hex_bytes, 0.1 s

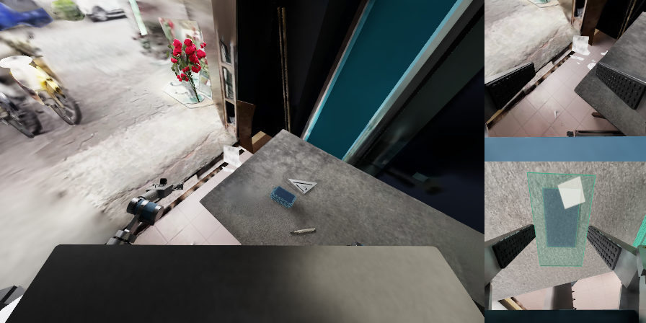R 450 1087 147, 0 100 -1, 46 -1 -89, 82. L -387 801 510, -1 70 72, 100 1 0, 93. Base. Camera 1166, 0 77 64, 100 0 0

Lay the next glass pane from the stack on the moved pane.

8118098AC7F280A7FC248800800800800800800015800800800
